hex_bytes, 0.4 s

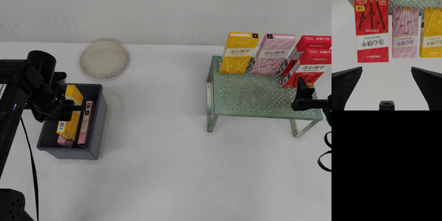R 373 482 346, -2 21 98, -100 0 -2, 88. L -302 624 316, 0 100 10, -100 0 4, 16. Camera 784, -1 88 48, 100 1 0

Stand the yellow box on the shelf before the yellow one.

7ABCE65943ED75170600C8AC6E249981D387876E45
